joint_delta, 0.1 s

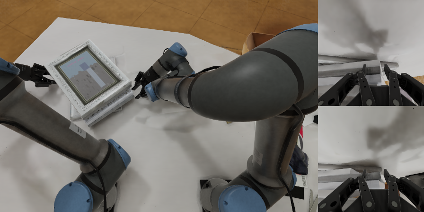R joints -57 -123 -109 -29 137 101, 470 127 55, -31 67 -67, -91 -42 0, 50. L joints -34 -125 -89 -80 56 -52, 550 568 59, 28 -60 -75, 90 43 0, 51. Camera 79 -5 754, 42 1 -91, 2 -100 0

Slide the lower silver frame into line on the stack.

R492490523470496475500 L511509477524496483499
